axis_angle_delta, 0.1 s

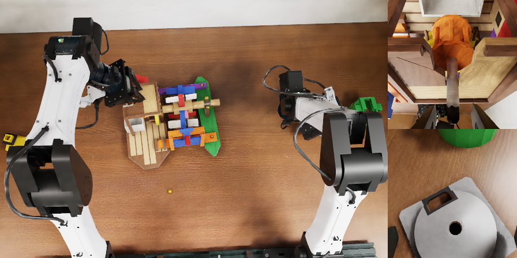R 400 -361 24, 15 -68 -72, -98 -22 1, 94. L 413 155 188, 9 -51 -86, 99 14 2, 30. Camera 19 32 914, 37 -2 -93, -4 -100 0

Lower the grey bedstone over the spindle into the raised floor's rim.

right position: 0.1 -0.5 -0.3; rotation: -0.61 0.60 0.52 0.1; gripper: 9.5
left rotation: 0.51 -0.76 -0.40 0.1; gripper: 3.1
